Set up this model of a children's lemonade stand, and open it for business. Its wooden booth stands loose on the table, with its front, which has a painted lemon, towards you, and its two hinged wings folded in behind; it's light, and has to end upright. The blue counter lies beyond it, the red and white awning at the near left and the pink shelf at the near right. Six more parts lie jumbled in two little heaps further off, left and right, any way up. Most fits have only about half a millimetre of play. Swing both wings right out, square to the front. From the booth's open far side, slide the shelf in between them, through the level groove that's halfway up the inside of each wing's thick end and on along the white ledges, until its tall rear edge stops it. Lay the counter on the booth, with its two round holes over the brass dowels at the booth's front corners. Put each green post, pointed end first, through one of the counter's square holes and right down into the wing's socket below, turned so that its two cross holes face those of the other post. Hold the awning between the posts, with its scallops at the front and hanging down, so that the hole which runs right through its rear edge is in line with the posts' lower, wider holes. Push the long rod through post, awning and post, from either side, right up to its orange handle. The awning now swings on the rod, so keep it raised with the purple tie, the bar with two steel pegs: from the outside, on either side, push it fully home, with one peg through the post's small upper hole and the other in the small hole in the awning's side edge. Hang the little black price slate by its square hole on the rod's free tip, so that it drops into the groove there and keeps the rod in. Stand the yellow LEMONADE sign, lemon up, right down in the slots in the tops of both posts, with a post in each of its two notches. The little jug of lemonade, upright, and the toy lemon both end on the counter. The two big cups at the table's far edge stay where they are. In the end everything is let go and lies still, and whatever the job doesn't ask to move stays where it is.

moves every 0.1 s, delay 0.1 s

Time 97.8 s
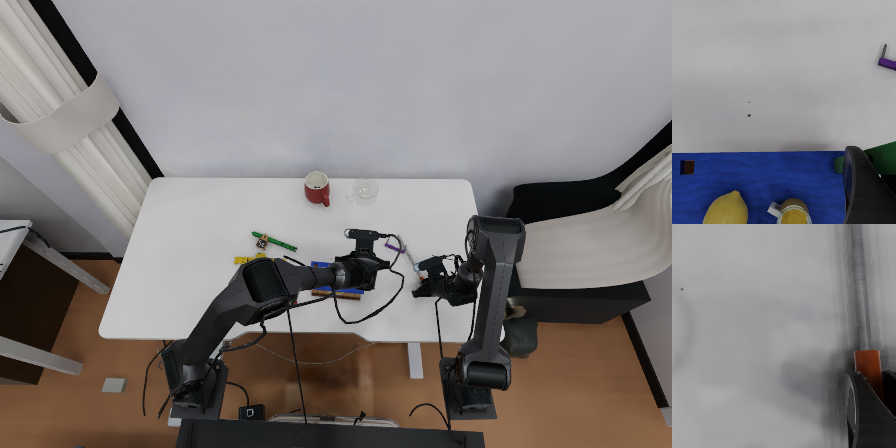C559 R568773359483586549593498536011 L517737365507581558599500488012

L498509496
L498509496
L498509496
L498509496
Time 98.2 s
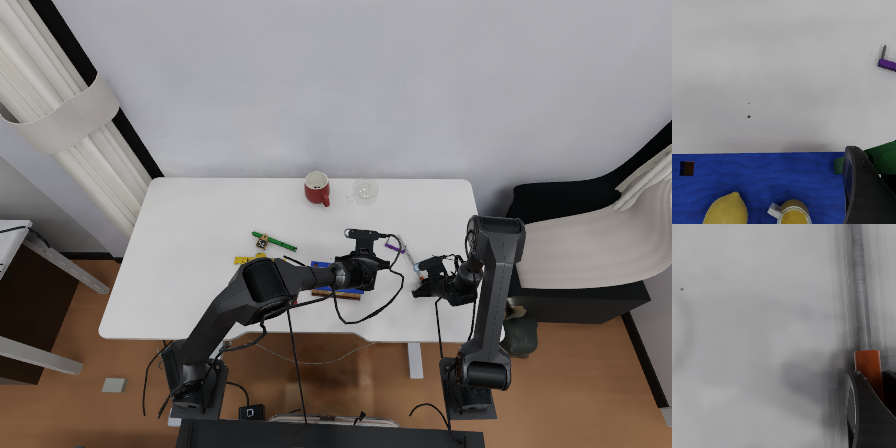C559 R568773359483586549593498536011 L517737365507581558599500488012

L498509496
L498509496
L498509496
L498509496
L498509496
L498509496
L498506496501500501500
L499503496504499500500
L499506496503499500500
L500509496
L500510496
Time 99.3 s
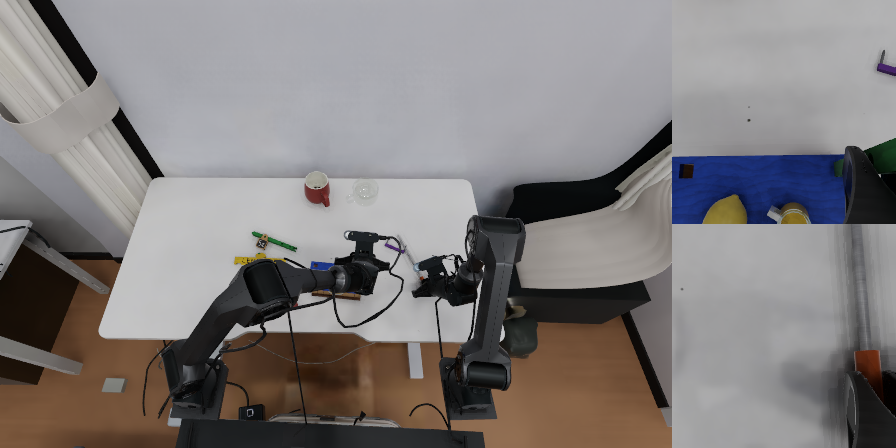C559 R568773359483586549593498536011 L517737365507579561599500489012

L500510496
L500510495
L499510495
L499509495
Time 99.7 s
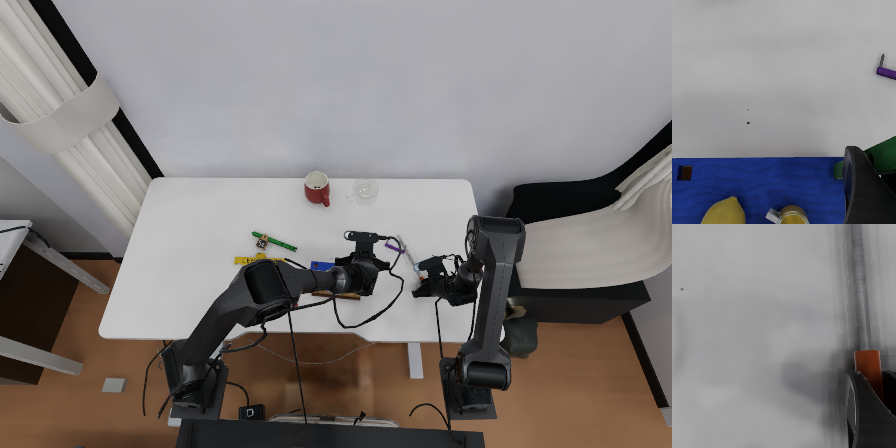C559 R568773359483586549593498536011 L517737365507578562599500489012

L499509495
L499510494
L499509495
L499509494
L499509494
L499510495
L499510494
L499509494
L499509494
L498506495501499500500
L498502496504498500500
L498506496503499500500
